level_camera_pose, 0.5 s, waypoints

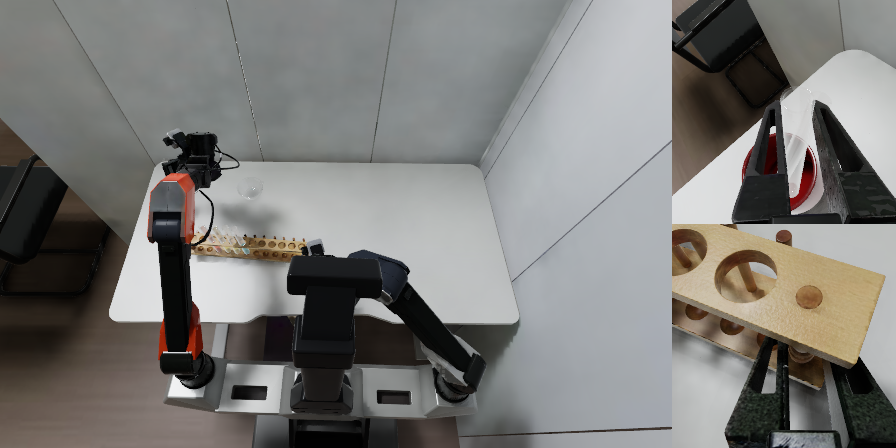R -56 997 487, -29 50 82, 94 1 33, 16. L -479 846 707, -83 35 44, 54 31 78, 16. Camera 1041, 2 86 51, 100 -2 0
R486749372471550582594501533016 L380711427417535544554531578016

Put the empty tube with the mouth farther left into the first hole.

R486749372471550582594501533005 L382693412442532575581508559002
